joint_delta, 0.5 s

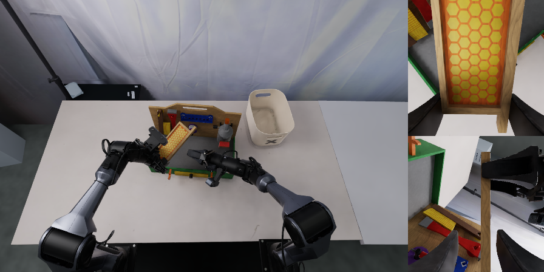R joints 26 99 -48 -60 -47 -72, 331 15 226, 41 88 -22, -25 35 90, 40. L joints -17 90 -69 -16 55 36, 331 144 203, 29 -30 -91, -72 -69 0, 67. Camera -7 -1 988, 48 -3 -88, -2 -100 2

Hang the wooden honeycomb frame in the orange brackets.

R504529476518475480501 L500500500500500500496
